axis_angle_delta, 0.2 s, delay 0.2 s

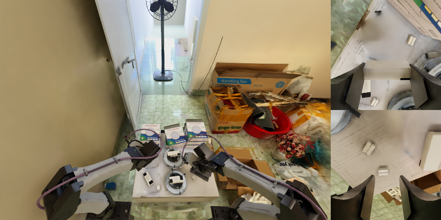R 185 -173 59, 19 22 -96, 92 -39 9, 41. L 238 148 87, 54 16 -83, 58 -78 24, 71. Camera -77 23 837, 69 3 -72, 4 -100 0

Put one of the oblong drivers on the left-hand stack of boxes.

right position: 0.4 0.1 -0.4; rotation: -0.30 -0.36 0.89 1.7; gripper: 4.0
left position: 7.7 -1.3 9.4; rotation: 0.28 0.07 -0.96 16.9; gripper: 5.6
